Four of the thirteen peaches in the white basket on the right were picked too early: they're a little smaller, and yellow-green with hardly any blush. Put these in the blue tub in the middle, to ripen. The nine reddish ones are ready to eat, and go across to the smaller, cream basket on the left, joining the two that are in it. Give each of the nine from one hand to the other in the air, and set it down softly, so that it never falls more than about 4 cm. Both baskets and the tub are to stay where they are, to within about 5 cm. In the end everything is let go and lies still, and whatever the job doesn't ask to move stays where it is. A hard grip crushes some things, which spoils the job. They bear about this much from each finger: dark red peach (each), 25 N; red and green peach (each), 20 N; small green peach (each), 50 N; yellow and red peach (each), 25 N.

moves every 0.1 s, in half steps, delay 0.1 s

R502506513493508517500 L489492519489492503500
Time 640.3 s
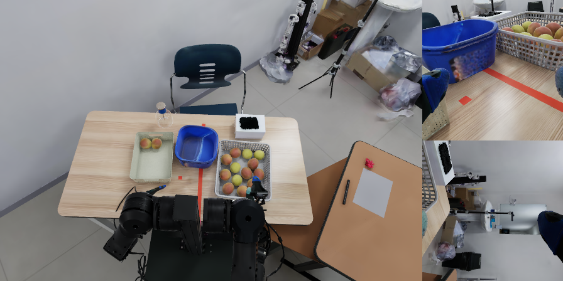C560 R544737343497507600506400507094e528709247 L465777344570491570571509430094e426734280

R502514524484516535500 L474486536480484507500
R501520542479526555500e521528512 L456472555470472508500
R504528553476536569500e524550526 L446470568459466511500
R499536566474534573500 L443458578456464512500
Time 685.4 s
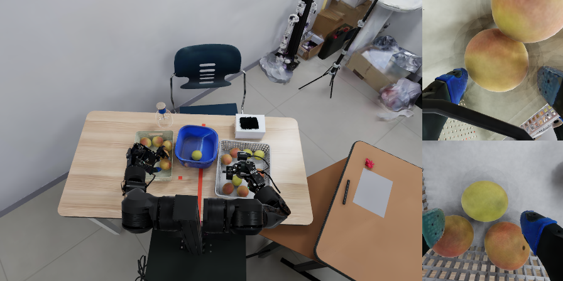C560 R538796369496598522600505496064e562730310 L449794387551585515560452564062e431732328

R498544496498502499494 L446408462517508522518
R501520503503500499489 L447410476537520540510
R499506502502500501489 L450424490549530554500
R500500504502500501489 L462438498554532559500
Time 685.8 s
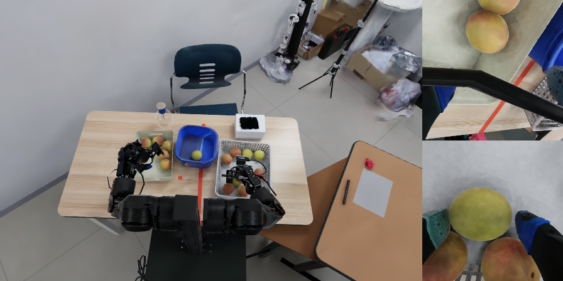C560 R538801368496598521600505495051e559733310 L442776384534589532578455543079e422733314

R499500502500500500489 L465446505555532560500
R502474501501500498489 L471452506553532556500
R501448503500500500489 L474456506549530554500
R503408506503500499494e524484491 L478468501538522543500
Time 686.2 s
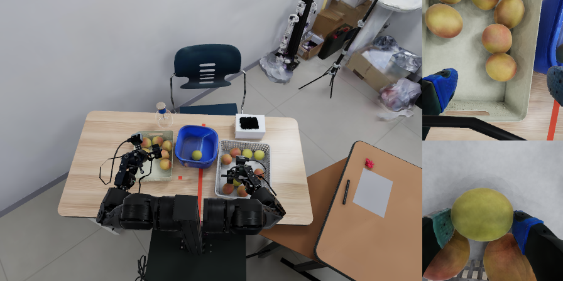C560 R537798367496598519600505496047e560731310 L435763389510576564597480510079e416731305

R506382510504500500494e528478495 L486480496527518534500
R477380528512494503494 L490494494512510519500
R455392541512490503504 L495504493500502507500
R444424544514488504500 L497504494
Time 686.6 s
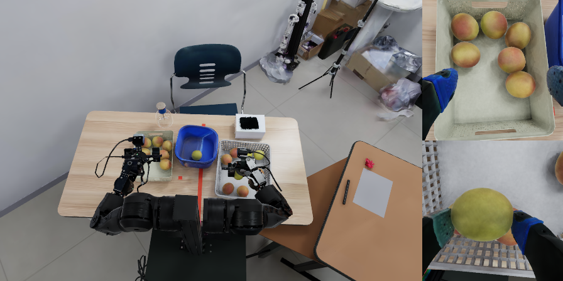C560 R534776370495598521600505498047e563729311 L434760389504569572600493500079e414730300

R446454541512490503500 L498502496
R468482519506494501500 L498502496
R487494506 L495502497
R501496503 L498502496
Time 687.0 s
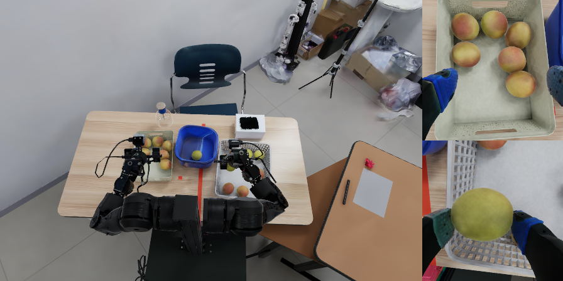C560 R527771374492596526600507504047e561728317 L434760389504569572600494501079e413729300

R501496503
R501496503
hold
hold
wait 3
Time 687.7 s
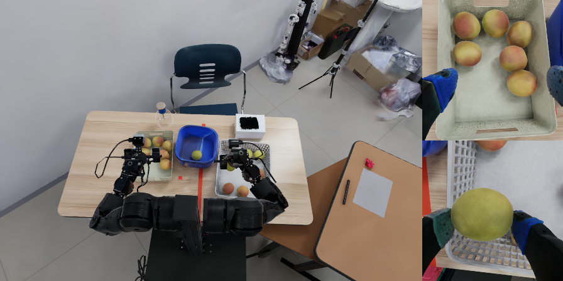C560 R527771374493596526600507504047e560728318 L433760388504569572600494501079e413729300

hold
R479502520505482496500
R455502538511462493500
R417504563518436489500
R399506578521420484500
R389510588523414484500
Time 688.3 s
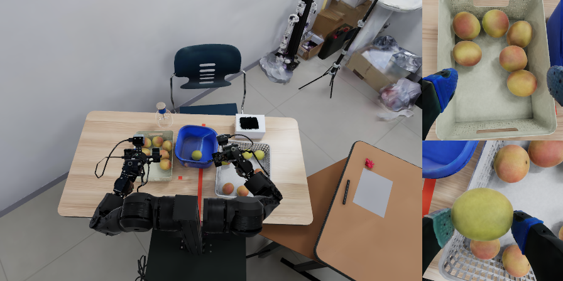C560 R514771386488593534589495545047e553727326 L434760388504569572600494501079e413729300

R392514590523412484500
R421554577517432487500
R450590566512454488500
R491602536502480492500
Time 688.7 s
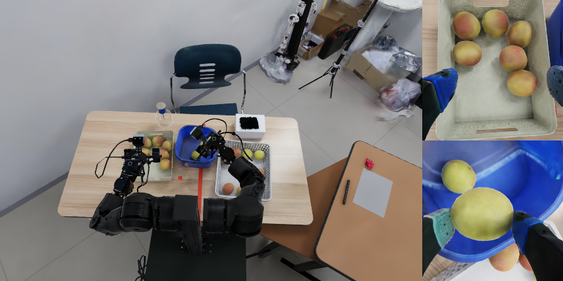C560 R496779404477588541555477580047e539724338 L434760388504569572600494501079e413729300

R509592517498494496500
R513560510
R507538504
R501516503
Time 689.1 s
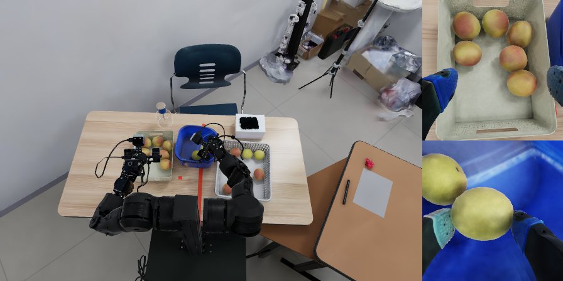C560 R498793407478589540553477582047e528722341 L434760388504569572600494501079e413729300

R504506500
hold
hold
R497500498498500499514
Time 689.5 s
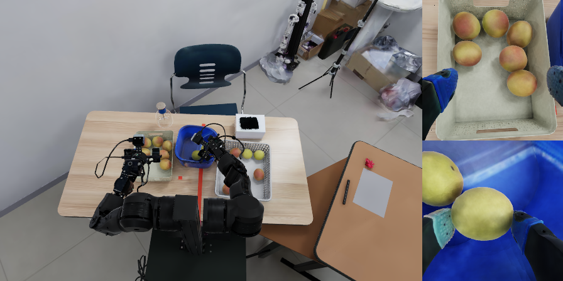C560 R499794407478589539553477582047e527722341 L434760388504569572600494501079e413729300

R498498496498500499510
R492474491500500500505
R489450487
R487416483503514511513
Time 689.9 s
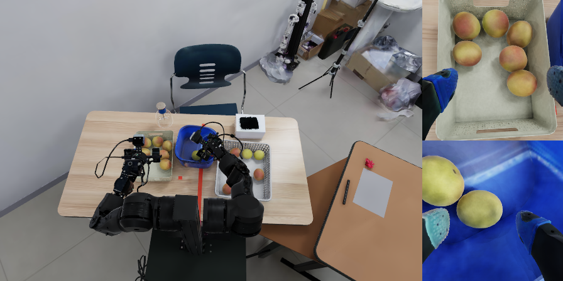C560 R498788406480590540553476581057e531723340 L434760388504569572600494501079e413729300

R476390477504530521513
R473408479509554536508
R475438483513574545500
R484470477509578544500
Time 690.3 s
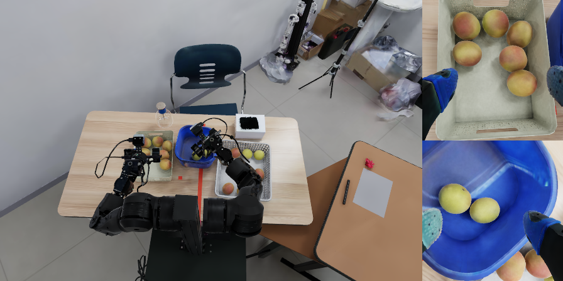C560 R494770404479581555584486553070e539728334 L434760388504569572600494501079e413729300

R486476480509576544500
R482480487508560537500
R481486489506544529500e455532462
R491494492504522514500e468520475
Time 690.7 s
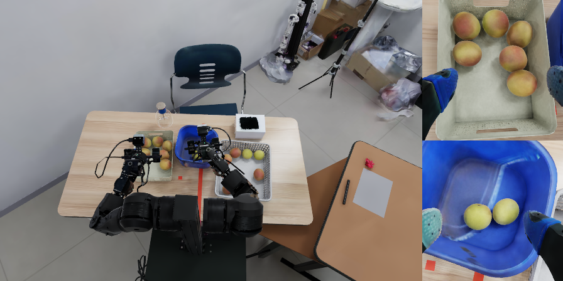C560 R493765402488572568599507510070e536734327 L434760388504569572600494501079e413729300

R493502492499506506500
hold
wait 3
R523508488494492494500
R547514479491482488500
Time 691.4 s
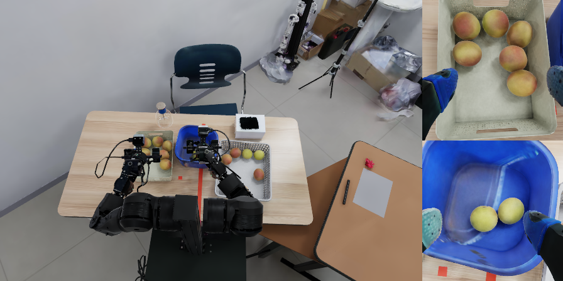C560 R493766400487573567599509510070e536736324 L434760388504569572600494501079e413729300

R586524467485472478500
R604530456479464472500
R619530454479460469500e583482469
R620528452480460470500e576478465
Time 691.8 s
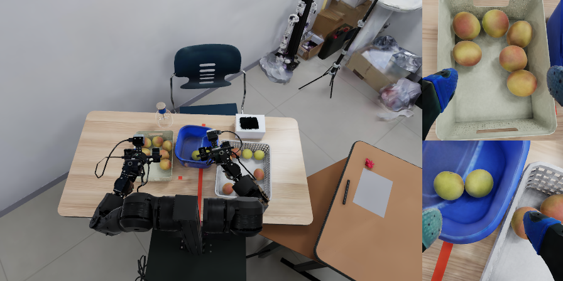C560 R512771393486583554594493534070e550733320 L434760388504569572600494501079e413729300

R620530449478460471500
R621532450479460469500
R624530454479460469500
R624532450477460468500
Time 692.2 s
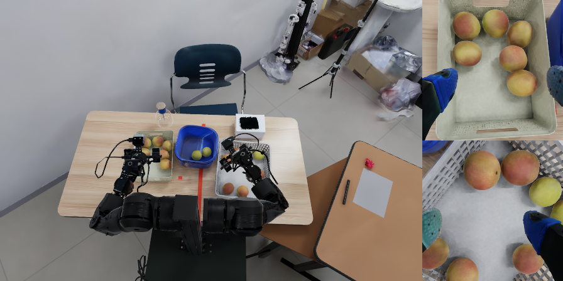C560 R536777383491592538576482563070e564726315 L434760388504569572600494501079e413729300

R620532452479462469500
R618530453479464472500
R597524461482472476500
R577518471486478480500
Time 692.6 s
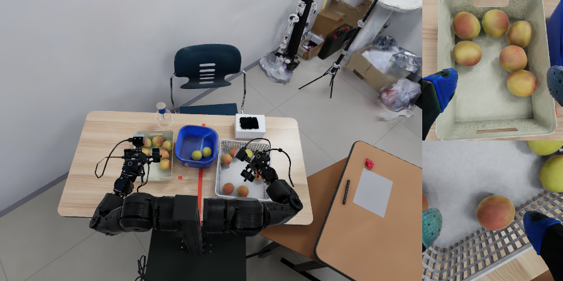C560 R558783373502597523552480583070e571720312 L434760388504569572600494501079e413729300

R538508487493488492500
R520502493
R505498499
R505500499
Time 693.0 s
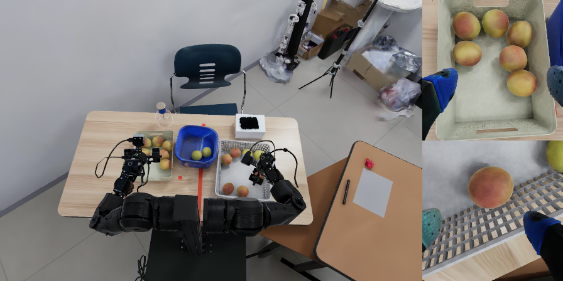C560 R562784372505598520547480586070e573718311 L434760388504569572600494501079e413729300

R504500500
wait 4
R508524507499498495500
R510548515500494488500
R504574516500496493500
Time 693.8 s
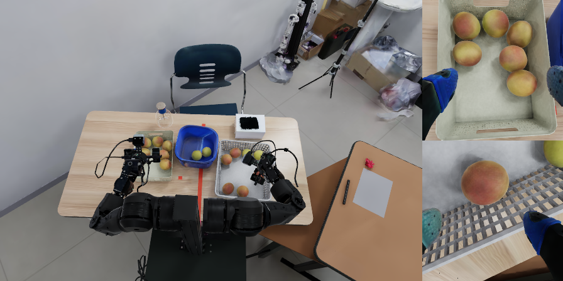C560 R565788373510597520544478587070e571719313 L434760388504569572600494501079e413729300

R500586516498498499500
R506566510497500498494e472512537
R503542506498502499494e482502531
R502518508502502501489
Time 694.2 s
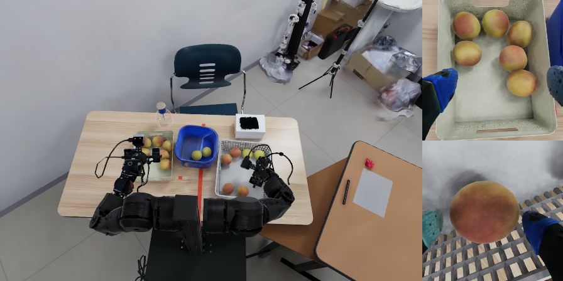C560 R566801376510598519543478588065e566723318 L434760388504569572600494501079e413729300

R495506504500500500489
R496502502500500500489
R494502503500500500489
R492474498500500500491
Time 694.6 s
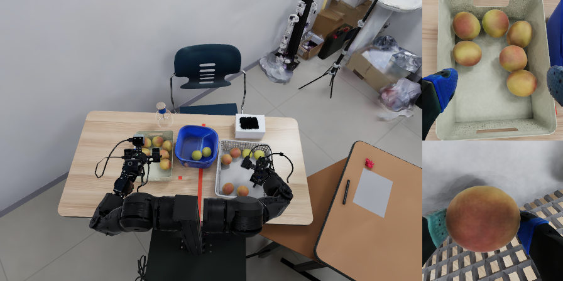C560 R566802376510598519543478587053e566722319 L434760388504569572600494501079e413729300

R489448491502500501493
R482408487504498505494
R476384481504496505494
R431396488513484517504 L516500493499508490495
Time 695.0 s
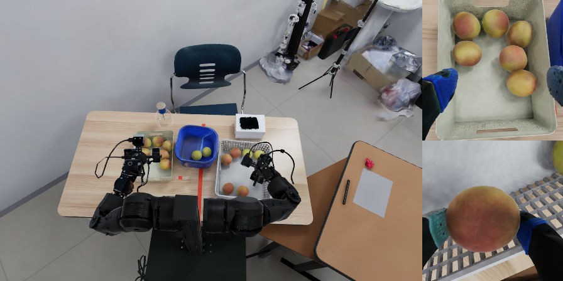C560 R563786373509598520544478587052e572717314 L434760388504569572600494501079e413729300

R392418495522476529500e532458472 L534500485497514482495
R365450493525472540500e518476481 L556498472493520473500
R362468498528470544500 L573496466492526465500
R362474503529470545500 L586496460489532459500
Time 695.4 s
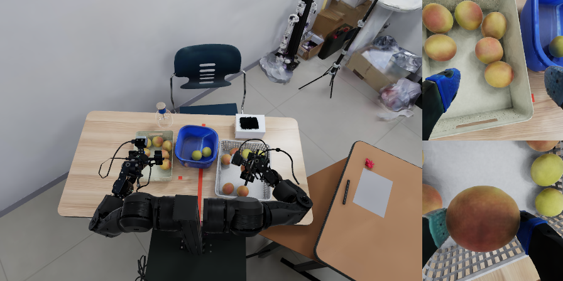C560 R539774373478591536534472590052e576713310 L444760384526569567596477487075e414729298

R362476498529470542500 L591496456488534456500
R354474501528470544500 L593496455488532454500
R353476498527470546500 L592498457488532454500
R358476498527470546500 L586498460488530456500
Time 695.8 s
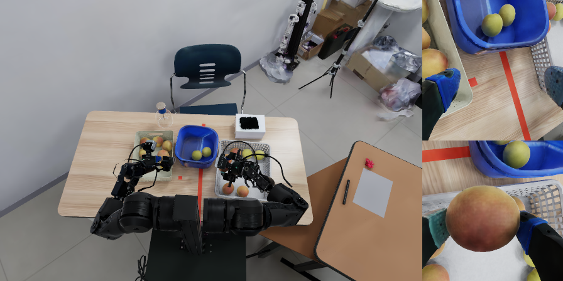C560 R510768374444570545524462589052e572718310 L463758375562560551578447467075e415731297

R365478498526472543500 L582498462489528459500
R393482500519480534500 L566496474491522467500
R417486500514484527500 L551496484493516475500e541530505
R459494504508492514500 L528494495499508486500e533524503
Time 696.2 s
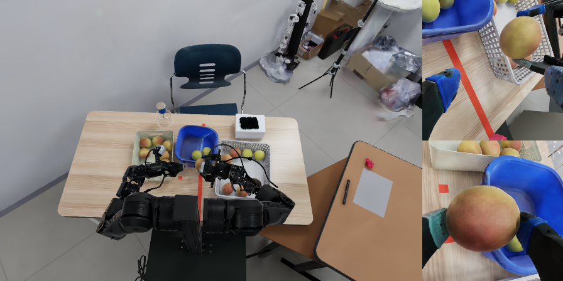C560 R488766373423547542520454587052e566726313 L476759367581548533558429460075e419734297

R485498503503498506500e488514497 L513492505501500491500
R498496503e494508494 L501494505
R495492501 L499494506
R494496499 L499496506
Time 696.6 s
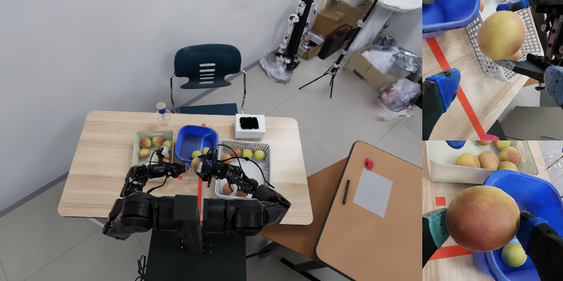C560 R487766374422545542520453586052e564728313 L478759367583545533556427460075e422736297

R495496501 L500496504
R496496500 L502496504
hold
hold
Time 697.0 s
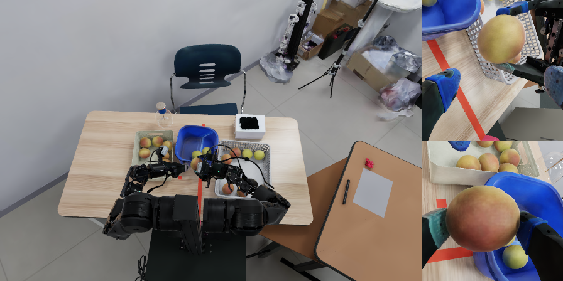C560 R487765374421544542520453586052e563728313 L478758367583545533556427459075e422736297

hold
hold
L517510507
L535518516
R500500500500500500507 L558526520
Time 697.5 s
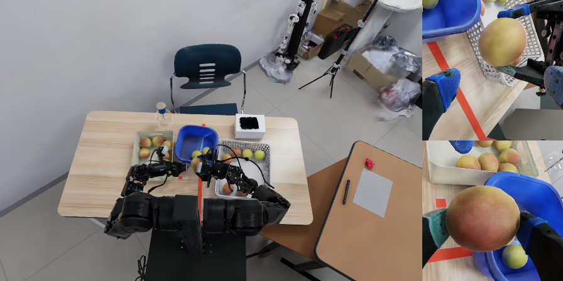C560 R487765374421544542520453586052e563728313 L480760369583545534556428459075e425738299

L568530526e556526528
L556524519501500498494e550522522
L543514513501500498494
L522506506500502500489
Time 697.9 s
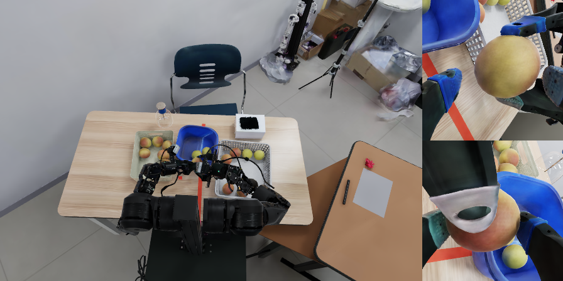C560 R487765374421544542520453586053e563728313 L490765373582545534556428460070e432741303

L509502501500502500489
L503500499500502500489
L502502497500500500489
L501502498500500500489
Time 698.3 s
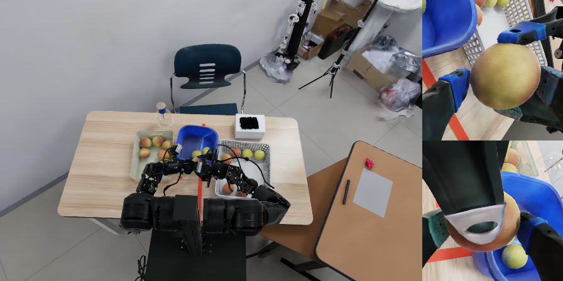C560 R487765374421544542520453586053e563728313 L491764373583544534555427459054e433742304

L501504498499500502492
L501504498499500502494
L501504498499500502494
L501502498500500500494
L498502499500500500504
R500498500500500500522
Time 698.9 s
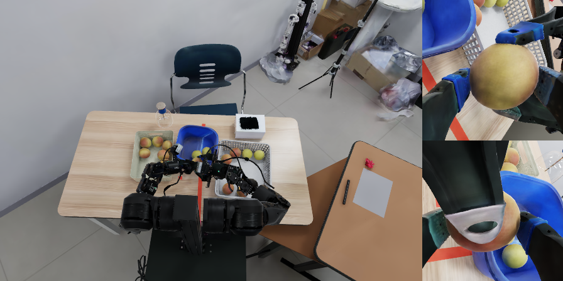C560 R487765374421545543520453586053e563728313 L491765373583544534555427459053e433742304

R503498499500500500522
R529504498497502498513 L471500502499502502500
R558506496495504497500 L442500504501502503500
R596524486472532493500 L394510515509514533500
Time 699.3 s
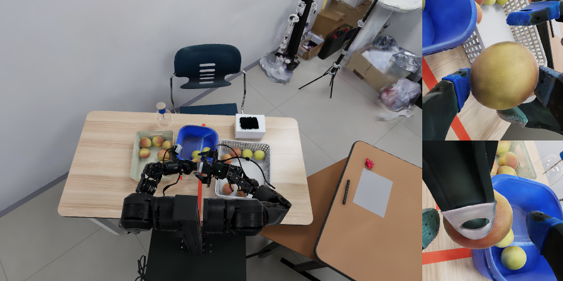C560 R490764373420544542520454587074e566726310 L488765373583545532555428458053e430740305

R615534477449558491500 L364518523513524561500
R610540462438566492495 L350514535520530577500
R603538463438566492495 L352510539523534580500
R598536462438566492494 L355512538520536581500
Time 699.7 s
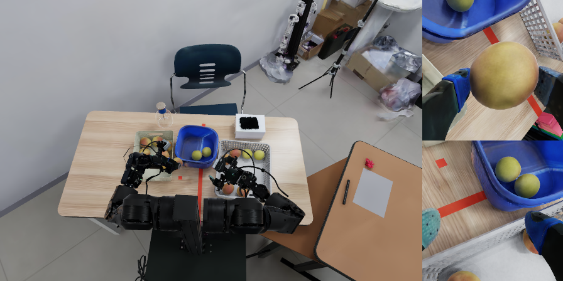C560 R512771368444565551559488580070e573720302 L461771376559577523571464439053e420733311

R600538463436568491500e509486473 L355510538520534581500
R599536461435568492500e505494480 L355514538520534581500e459446531
R598536462435568492500 L359520536518534580500e463448525
R598536462438566492500 L377552537513528565500
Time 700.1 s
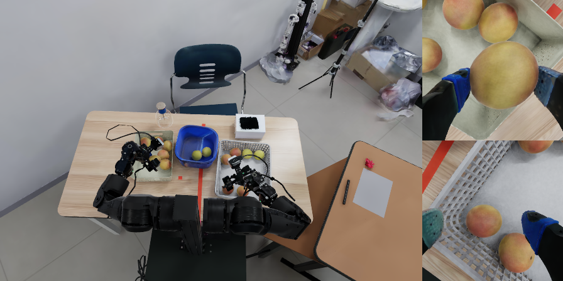C560 R531778360470588536590515540067e575718298 L433777382513596525558513420053e414726318

R602534464438568492500 L402580540510518547500
R582526474451554492500 L449590528503508523500
R564518482464540495500 L490580522e529504542
R530510488478522499500 L502552520e522496538
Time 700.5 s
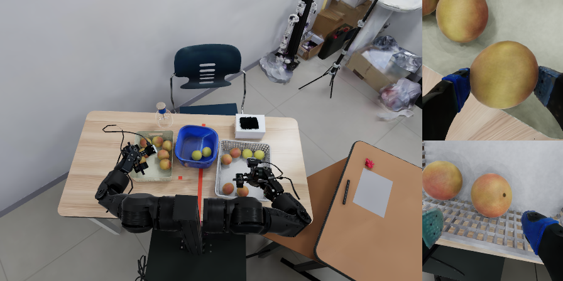C560 R547783355483598512598517497067e574718300 L420794388496596528548527416053e416725323

R512504495492508498500e493510500 L494526518
Re493510496 L497506517
R500502496 L504498509
R500504493 L503496506
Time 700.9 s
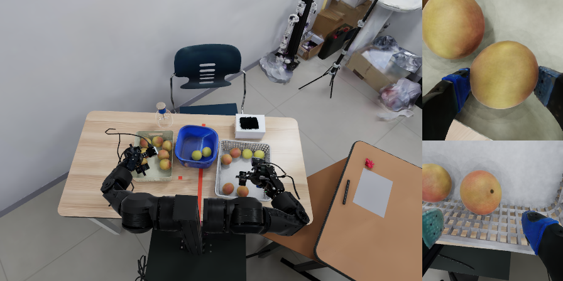C560 R548783355484598510598516492067e574719300 L419798389495596528547527416053e418725327

R503502495 L501496505
R503502495 L501496505
L501496505
L501498503
